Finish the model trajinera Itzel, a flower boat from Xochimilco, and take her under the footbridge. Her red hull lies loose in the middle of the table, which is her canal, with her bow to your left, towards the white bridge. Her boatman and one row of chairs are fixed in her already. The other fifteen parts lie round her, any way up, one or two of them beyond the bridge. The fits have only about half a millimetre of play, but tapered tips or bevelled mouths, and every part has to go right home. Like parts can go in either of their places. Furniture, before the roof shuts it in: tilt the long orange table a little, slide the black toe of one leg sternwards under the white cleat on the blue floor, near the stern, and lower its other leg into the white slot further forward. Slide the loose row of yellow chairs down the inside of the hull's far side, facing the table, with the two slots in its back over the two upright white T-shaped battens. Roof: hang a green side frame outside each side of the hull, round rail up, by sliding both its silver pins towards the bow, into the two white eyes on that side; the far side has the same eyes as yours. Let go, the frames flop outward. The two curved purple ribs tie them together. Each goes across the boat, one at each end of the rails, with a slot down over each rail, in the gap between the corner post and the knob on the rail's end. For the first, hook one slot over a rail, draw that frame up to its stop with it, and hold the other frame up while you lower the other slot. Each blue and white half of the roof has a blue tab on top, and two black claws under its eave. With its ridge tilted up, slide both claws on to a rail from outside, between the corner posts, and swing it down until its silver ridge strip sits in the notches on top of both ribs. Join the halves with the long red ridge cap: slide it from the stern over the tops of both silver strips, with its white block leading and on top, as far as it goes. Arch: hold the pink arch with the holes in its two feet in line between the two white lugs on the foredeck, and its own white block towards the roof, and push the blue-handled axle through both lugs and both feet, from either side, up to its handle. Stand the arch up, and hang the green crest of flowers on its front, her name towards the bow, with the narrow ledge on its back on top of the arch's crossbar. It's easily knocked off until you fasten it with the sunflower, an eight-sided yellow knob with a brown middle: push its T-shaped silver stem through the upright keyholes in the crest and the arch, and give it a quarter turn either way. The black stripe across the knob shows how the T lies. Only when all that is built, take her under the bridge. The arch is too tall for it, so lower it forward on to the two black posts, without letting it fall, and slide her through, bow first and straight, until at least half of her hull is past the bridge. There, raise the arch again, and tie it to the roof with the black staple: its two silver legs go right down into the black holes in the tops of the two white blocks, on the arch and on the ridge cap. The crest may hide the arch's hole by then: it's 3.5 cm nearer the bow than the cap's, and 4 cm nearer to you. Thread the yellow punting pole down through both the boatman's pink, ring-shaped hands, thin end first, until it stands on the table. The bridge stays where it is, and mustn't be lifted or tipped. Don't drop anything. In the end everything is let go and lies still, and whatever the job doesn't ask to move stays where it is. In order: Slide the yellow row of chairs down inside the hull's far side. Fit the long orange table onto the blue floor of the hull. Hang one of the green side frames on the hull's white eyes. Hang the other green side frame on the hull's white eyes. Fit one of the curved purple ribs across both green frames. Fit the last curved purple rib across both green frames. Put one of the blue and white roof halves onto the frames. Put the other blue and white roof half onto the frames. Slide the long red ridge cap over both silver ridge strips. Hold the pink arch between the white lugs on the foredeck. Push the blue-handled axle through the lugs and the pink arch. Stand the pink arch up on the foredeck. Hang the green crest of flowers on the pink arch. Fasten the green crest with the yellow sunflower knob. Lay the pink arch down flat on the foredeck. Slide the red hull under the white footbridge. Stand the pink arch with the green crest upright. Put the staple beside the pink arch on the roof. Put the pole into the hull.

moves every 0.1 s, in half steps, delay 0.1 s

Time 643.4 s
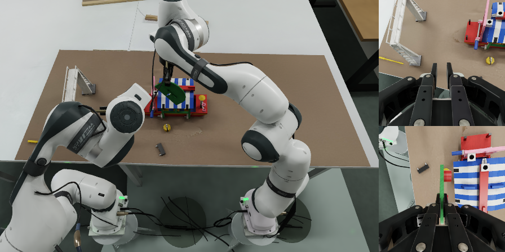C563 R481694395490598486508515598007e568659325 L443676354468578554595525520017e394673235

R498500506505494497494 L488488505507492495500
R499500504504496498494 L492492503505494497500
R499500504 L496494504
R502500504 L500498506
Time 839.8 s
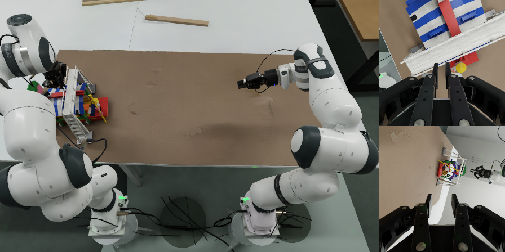C563 R561713411405532495470408477036e604648305 L364707400488599502528501596013e412648286

L412516512504466493495
L427514513504472496500
L424514513502470494495
L421516513502468494495
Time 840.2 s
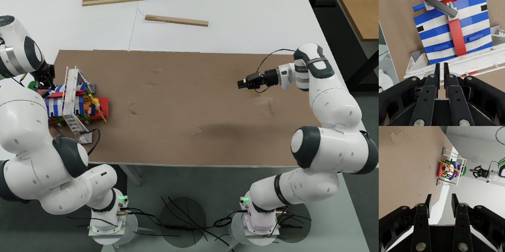C563 R561713411405532495470408477036e604648305 L352710400492600500515501599008e408647291

L412516512502466494495
L426512512502472494500
L424516513502472494500
L427518513502472494500
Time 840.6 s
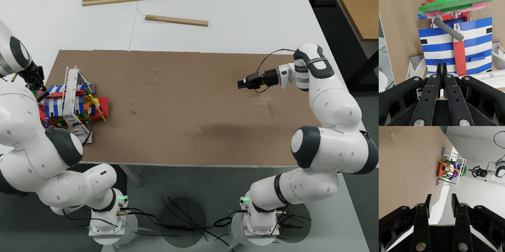C563 R561713411405532495470408477036e604648305 L341712400496600499502501600003e404647296

L428520511501472496490
L441516512503476497497
L455520511503480497497
L468522512503484500500
